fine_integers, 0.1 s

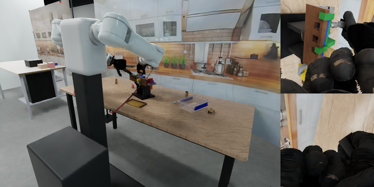R 599 54 171, 38 -14 -91, -34 -94 0, 15, tips -3 -135 191, -7 -163 189, 6 -121 124, 17 -127 123, 27 -118 106. L 421 101 201, 49 0 -87, 40 -89 23, 68, tips -28 101 198, -27 180 202, 3 115 136, 20 117 137, 34 114 113. Camera -528 -766 485, 75 57 -34, 60 -80 0
59884,5408,17120,29614,-5241,6299,1466,-298,-13494,19105,-739,-16252,18917,566,-12112,12350,1744,-12664,12333,2734,-11845,10564,42087,10112,20065,28429,6903,7462,6787,-2794,10095,19797,-2735,17999,20209,320,11477,13613,2027,11697,13698,3354,11376,11274

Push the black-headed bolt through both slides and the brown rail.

59713,5610,16967,29622,-5212,6309,0,-367,-13464,19126,-780,-16330,18957,562,-12113,12344,1741,-12663,12327,2734,-11845,10563,42085,10103,20059,28431,6891,7466,6994,-2759,10114,19800,-2712,17971,20213,311,11480,13599,2027,11697,13697,3348,11379,11263
